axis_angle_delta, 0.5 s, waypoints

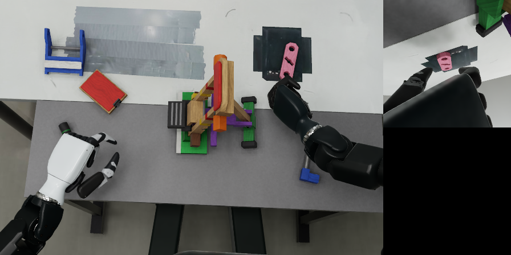R 524 -186 62, 72 -8 -69, 29 94 20, 40, tips -10 64 197, -4 120 196, -15 81 136, -37 91 130, -58 103 126. L 356 196 122, 30 -89 -33, 89 14 44, 17, tips 19 64 195, 27 135 187, 33 95 136, 54 101 128, 77 112 122. Camera 129 26 1140, 26 1 -96, 3 -100 0

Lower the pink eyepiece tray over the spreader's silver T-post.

right position: 3.3 -0.9 -4.1; rotation: -0.79 -0.59 0.19 19.6; gripper: 4.8; thumb: 0.0 0.0 0.0; index: 0.0 0.0 0.0
left position: 0.0 0.9 -0.1; rotation: -0.23 0.29 0.93 1.6; gripper: 2.4; thumb: 0.0 0.1 0.0; index: 0.0 0.0 0.0
